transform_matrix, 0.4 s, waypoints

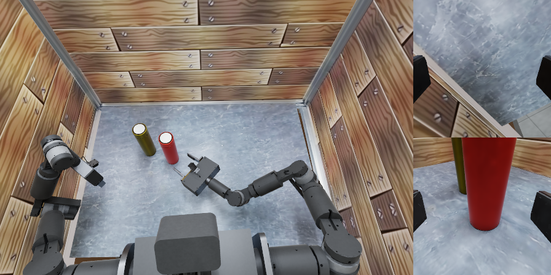R 441 55 109, 67 69 -26, 72 -70 1, 86. L 371 419 182, -2 -1 -100, -64 -77 2, 86. Camera 7 -35 1117, 49 -3 -87, -7 -100 -1
right matrix: 0.174 0.718 0.674 0.441 0.193 -0.696 0.691 0.055 0.966 0.010 -0.259 0.109; gripper: 0.086
left matrix: 0.767 -0.641 -0.017 0.371 -0.641 -0.767 -0.011 0.419 -0.006 0.019 -1.000 0.182; gripper: 0.086

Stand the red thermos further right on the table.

right matrix: 0.177 0.715 0.676 0.517 0.197 -0.699 0.688 0.113 0.964 0.012 -0.265 0.087
left matrix: 0.767 -0.642 -0.018 0.371 -0.642 -0.767 -0.010 0.419 -0.008 0.019 -1.000 0.181
